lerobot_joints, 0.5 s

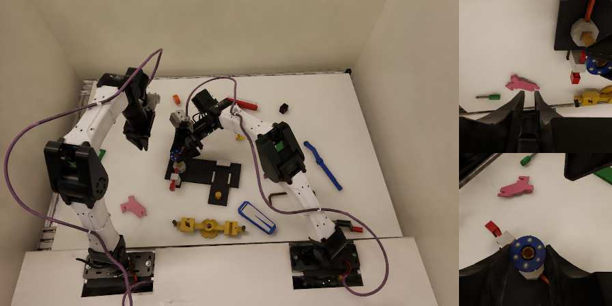R joints 38 143 121 -43 -75 -64, 323 141 109, -51 83 -22, 85 52 0, 40. L joints -12 109 101 -78 1 -2, 333 235 156, 6 -2 -100, -18 -98 1, 12. Camera -169 -24 945, 51 -1 -86, -4 -100 -1
{"right_j1.pos": 37.7, "right_j2.pos": 143.0, "right_j3.pos": 120.6, "right_j4.pos": -42.5, "right_j5.pos": -75.4, "right_j6.pos": -63.9, "right_grip.pos": 48, "left_j1.pos": -12.0, "left_j2.pos": 109.3, "left_j3.pos": 101.2, "left_j4.pos": -78.2, "left_j5.pos": 0.6, "left_j6.pos": -2.0, "left_grip.pos": 15}

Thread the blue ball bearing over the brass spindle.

{"right_j1.pos": 37.7, "right_j2.pos": 144.3, "right_j3.pos": 121.0, "right_j4.pos": -42.6, "right_j5.pos": -74.9, "right_j6.pos": -63.7, "right_grip.pos": 31, "left_j1.pos": -12.0, "left_j2.pos": 109.3, "left_j3.pos": 101.2, "left_j4.pos": -78.2, "left_j5.pos": 0.6, "left_j6.pos": -2.0, "left_grip.pos": 15}
